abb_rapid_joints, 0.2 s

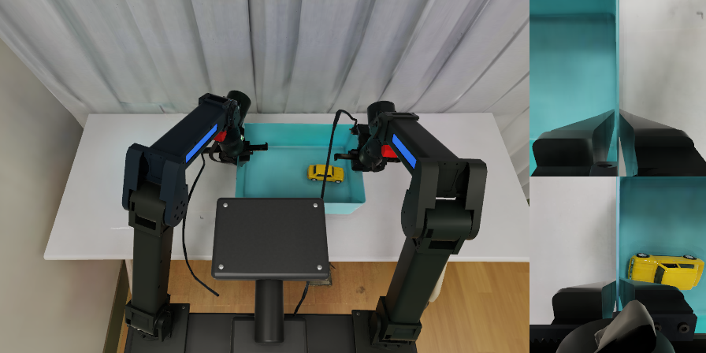R joints -1 121 85 -50 -7 -1, 406 -233 106, 8 10 -99, -1 99 10, 2. L joints -19 131 104 -63 7 -19, 409 94 115, -2 -10 -99, -2 99 -10, 3. Camera 2 0 875, 44 3 -90, 3 -100 -1
T_ROB_R: MoveAbsJ [-1.4,121.3,84.8,-50.0,-7.2,-0.8], vmax, fine, tool0;
T_ROB_R: g_MoveTo 2.3;
T_ROB_L: MoveAbsJ [-19.2,130.5,103.6,-63.4,6.6,-18.6], vmax, fine, tool0;
T_ROB_L: g_MoveTo 2.5;

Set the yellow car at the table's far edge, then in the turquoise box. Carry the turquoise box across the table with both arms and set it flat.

T_ROB_R: MoveAbsJ [-3.7,120.7,83.5,-47.1,-7.6,-3.0], vmax, fine, tool0;
T_ROB_R: g_MoveTo 0.0;
T_ROB_L: MoveAbsJ [-21.2,131.2,103.9,-61.6,6.2,-21.1], vmax, fine, tool0;
T_ROB_L: g_MoveTo 0.0;
